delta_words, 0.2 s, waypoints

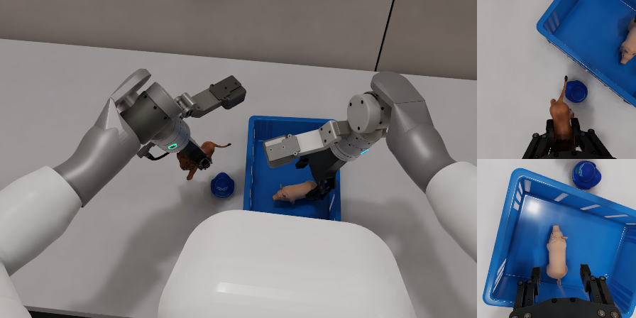R 124 1042 634, -34 93 11, -26 -20 94, 53. L -70 1006 663, 24 91 33, 63 11 -77, 23. Camera 1132, 0 84 55, 100 0 0

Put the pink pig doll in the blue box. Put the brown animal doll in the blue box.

R right 8 up 17 near 2 tipaway 1 tipright 1 open 1 L right 20 away 9 cw 1 close 23
